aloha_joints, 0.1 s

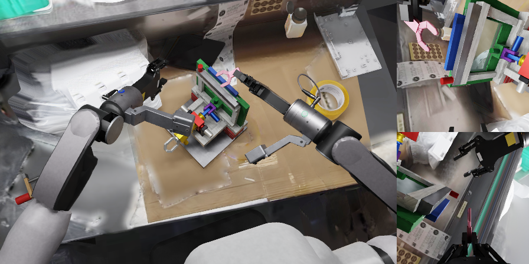R joints -19 48 2 -132 -70 -8 17, 448 -156 290, 87 47 -11, -12 44 89, 6. L joints -52 37 58 -96 24 3 -46, 544 -3 219, 54 -61 -58, -46 37 -81, 44. Camera 108 61 1099, 29 -10 -95, -34 -94 0
[-0.916, 0.652, 1.007, -1.682, 0.410, 0.052, -0.801, 0.62, -0.334, 0.831, 0.029, -2.303, -1.218, -0.136, 0.292, 0.09]

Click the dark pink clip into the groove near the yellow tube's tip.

[-0.916, 0.652, 1.007, -1.682, 0.410, 0.052, -0.802, 0.62, -0.277, 0.887, -0.153, -2.361, -1.551, -0.114, 0.296, 0.00]
